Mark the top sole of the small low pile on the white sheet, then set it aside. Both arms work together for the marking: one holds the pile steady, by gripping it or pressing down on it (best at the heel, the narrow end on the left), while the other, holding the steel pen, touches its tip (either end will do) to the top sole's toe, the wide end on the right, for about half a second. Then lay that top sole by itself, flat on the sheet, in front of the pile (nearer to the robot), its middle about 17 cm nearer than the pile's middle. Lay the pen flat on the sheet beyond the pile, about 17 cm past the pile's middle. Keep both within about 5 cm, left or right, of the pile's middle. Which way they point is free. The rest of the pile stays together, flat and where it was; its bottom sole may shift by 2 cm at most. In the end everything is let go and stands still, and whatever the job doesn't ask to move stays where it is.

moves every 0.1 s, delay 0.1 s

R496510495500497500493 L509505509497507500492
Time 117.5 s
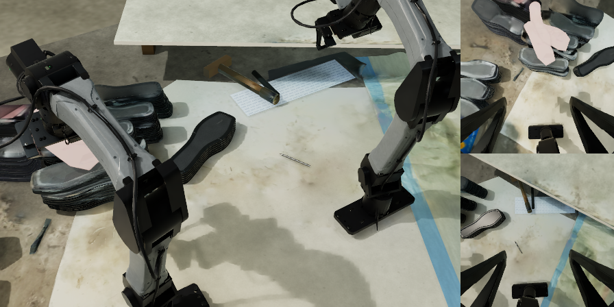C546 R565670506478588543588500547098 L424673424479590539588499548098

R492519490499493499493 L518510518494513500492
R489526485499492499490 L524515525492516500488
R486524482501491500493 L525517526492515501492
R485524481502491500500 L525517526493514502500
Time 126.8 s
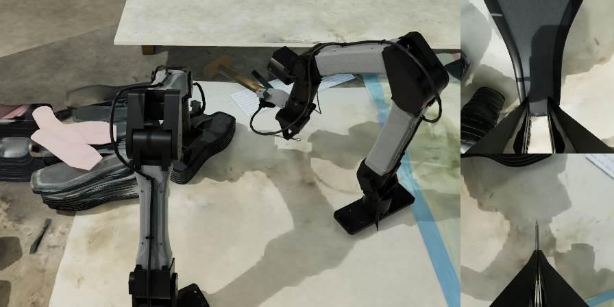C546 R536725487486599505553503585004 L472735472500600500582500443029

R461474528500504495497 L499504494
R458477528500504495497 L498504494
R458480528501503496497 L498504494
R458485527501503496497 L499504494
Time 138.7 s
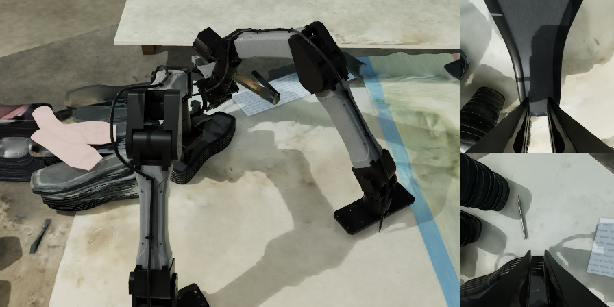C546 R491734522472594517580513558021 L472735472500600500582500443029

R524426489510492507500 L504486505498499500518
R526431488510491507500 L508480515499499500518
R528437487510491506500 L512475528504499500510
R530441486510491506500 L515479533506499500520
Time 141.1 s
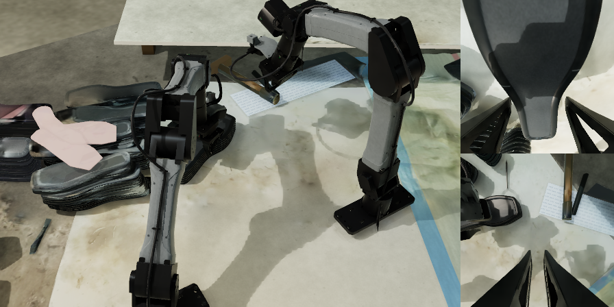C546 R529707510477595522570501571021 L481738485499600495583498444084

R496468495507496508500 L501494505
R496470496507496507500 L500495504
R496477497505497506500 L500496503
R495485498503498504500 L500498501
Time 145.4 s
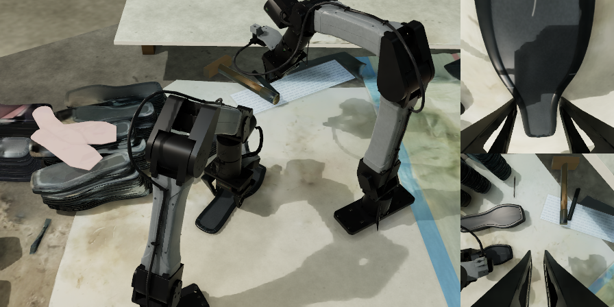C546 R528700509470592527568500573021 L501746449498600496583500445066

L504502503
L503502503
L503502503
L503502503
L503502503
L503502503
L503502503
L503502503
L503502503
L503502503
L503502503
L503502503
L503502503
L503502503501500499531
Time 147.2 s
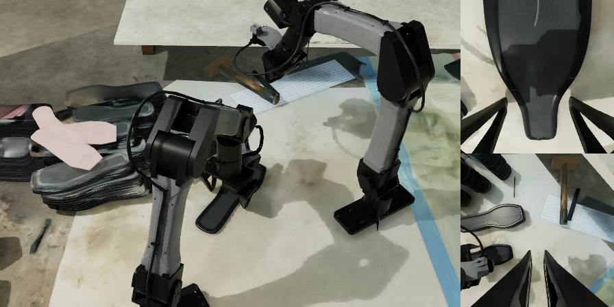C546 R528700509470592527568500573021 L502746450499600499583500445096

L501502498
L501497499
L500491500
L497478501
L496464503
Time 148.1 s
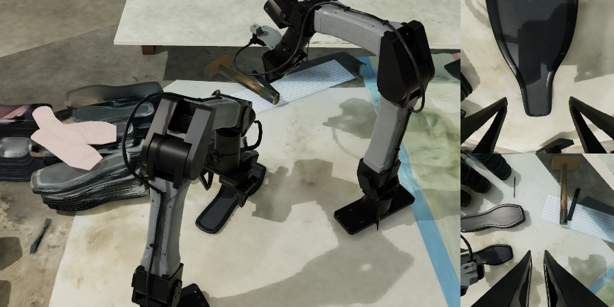C546 R528700509470592527568500573021 L499736445496599491583498445096

L484450509509501497500
L492467511508502497500
L497479509507502498500
L497481509506501498500
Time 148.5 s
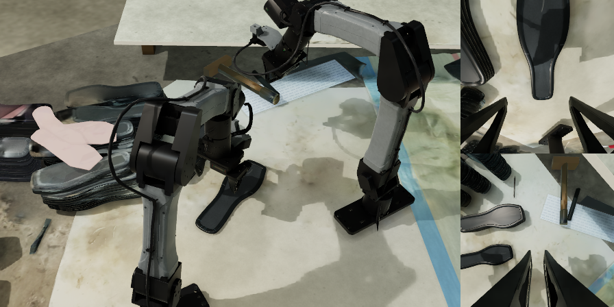C546 R528699509470592527568500573021 L496726446498600494583498445096

L497481509506500498500
L497481509506500498500
L497483508505500499500
L498488505504500499500
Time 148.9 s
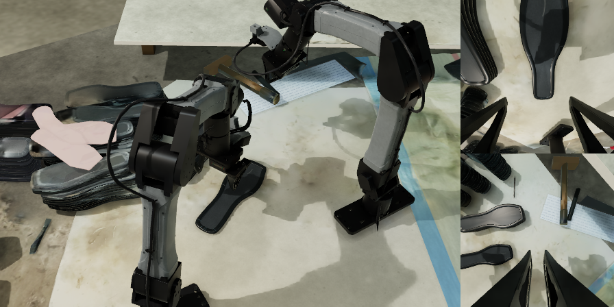C546 R528699509470592527568500573021 L495723447499600497583499445096

L499495503
hold
hold
hold
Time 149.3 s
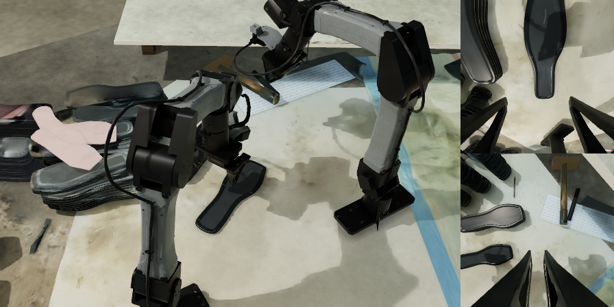C546 R528699509470592527568500573021 L495721448500600499583500444096

hold
hold
hold
hold
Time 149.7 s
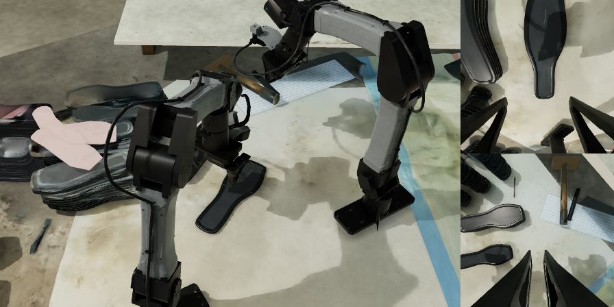C546 R528699509470592527568500573021 L495721448500600499583500444096

hold
hold
hold
hold
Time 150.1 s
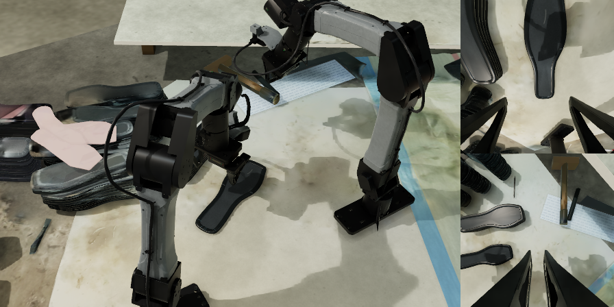C546 R528699509470592527568500573021 L495721448500600499583500444096

hold
hold
hold
hold
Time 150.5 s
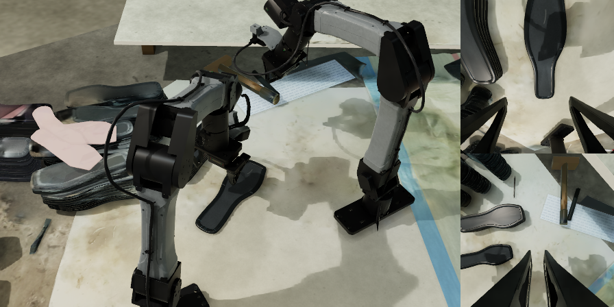C546 R528699509470592527568500573021 L495721448500600499583500444096

done
